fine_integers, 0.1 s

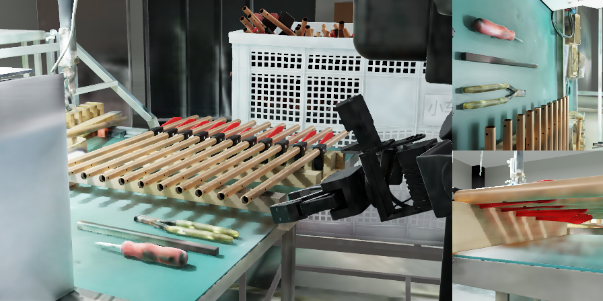R 98 -110 27, 93 36 0, 0 -1 -100, 49. L 27 389 87, 93 2 -37, 2 -100 -1, 62. Camera -338 1277 412, 45 -86 -24, -88 -47 0
9836,-11042,2670,-13682,9331,-9384,4931,2743,38919,8710,-25887,-154,-17550,6177

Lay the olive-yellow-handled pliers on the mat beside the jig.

9836,-11042,2663,-13682,9330,-9383,6998,2752,38930,8704,-25888,-167,-17538,6234
